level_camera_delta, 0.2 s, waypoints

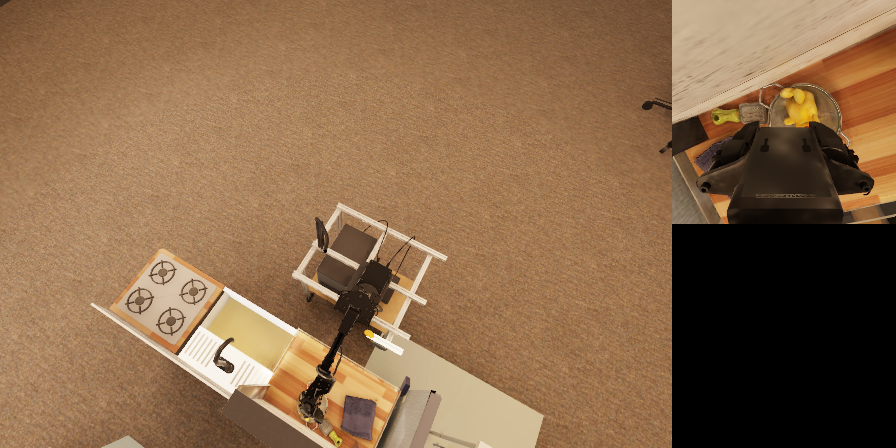R -69 1230 -19, -3 98 -21, -60 15 79, 46. Camera 1335, 0 90 44, 100 0 0

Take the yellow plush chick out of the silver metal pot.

R491511502506494501499
